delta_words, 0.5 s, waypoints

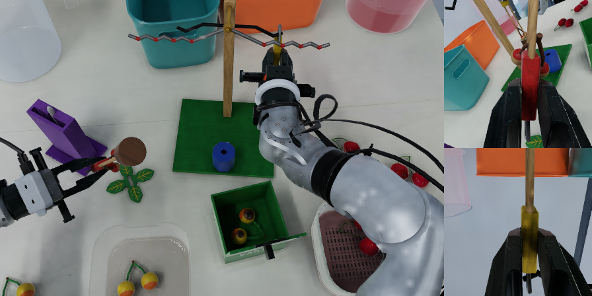R 86 482 413, 7 19 98, -100 3 6, 12. L -178 525 239, 85 13 51, 39 48 -78, 12. Camera 682, 0 89 45, 100 0 0

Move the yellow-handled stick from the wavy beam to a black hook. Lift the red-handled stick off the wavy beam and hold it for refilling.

R left 10 down 7 away 2 tipaway 0 close 12 L right 0 tipaway 0 close 12
